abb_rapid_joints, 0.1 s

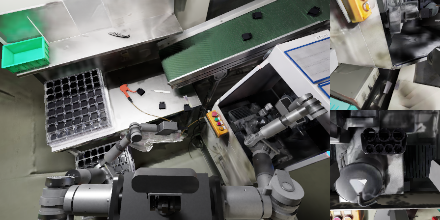R joints 146 -74 -53 -94 -39 128 3, 433 -672 289, 7 -22 -97, -94 -35 1, 74. L joints -99 -96 142 -111 -35 62 -55, 383 -91 236, 9 -91 -40, -7 -41 91, 76. Camera 10 -6 1275, 44 2 -90, 1 -100 -2
T_ROB_R: MoveAbsJ [145.5,-74.4,-53.1,-93.9,-39.3,128.1,3.3], vmax, fine, tool0;
T_ROB_R: g_MoveTo 74.0;
T_ROB_L: MoveAbsJ [-98.7,-96.2,141.9,-110.8,-34.9,61.9,-54.5], vmax, fine, tool0;
T_ROB_L: g_MoveTo 75.8;

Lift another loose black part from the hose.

T_ROB_R: MoveAbsJ [147.2,-74.9,-54.0,-95.3,-41.7,129.3,1.7], vmax, fine, tool0;
T_ROB_R: g_MoveTo 74.2;
T_ROB_L: g_MoveTo 75.6;
